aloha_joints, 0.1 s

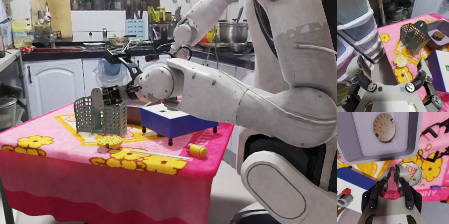R joints 26 -76 -77 -77 69 5 20, 575 -221 128, 40 10 -91, 13 -99 -5, 10. L joints 112 -79 -89 -121 79 -2 -26, 454 247 193, 95 -13 -29, -13 -99 0, 126. Camera -159 890 395, 52 -81 -28, -84 -54 0
[1.960, -1.387, -1.554, -2.118, 1.371, -0.034, -0.455, 1.00, 0.447, -1.334, -1.336, -1.345, 1.203, 0.091, 0.352, 0.08]

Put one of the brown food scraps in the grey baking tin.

[1.960, -1.387, -1.554, -2.118, 1.371, -0.034, -0.455, 1.00, 0.390, -1.392, -1.306, -1.230, 1.214, 0.106, 0.362, 0.00]
